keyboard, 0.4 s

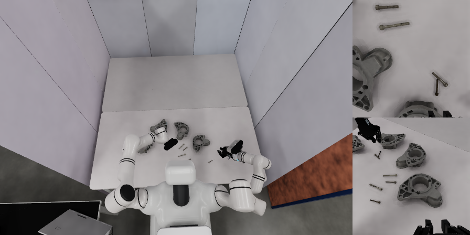R 276 1242 439, -48 74 46, 72 4 69, 20. L -122 1319 582, -9 92 39, -81 15 -56, 19. Camera 1386, -1 88 48, 100 1 0

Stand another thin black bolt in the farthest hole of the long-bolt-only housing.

L> d1 f16 s2 q1 x5
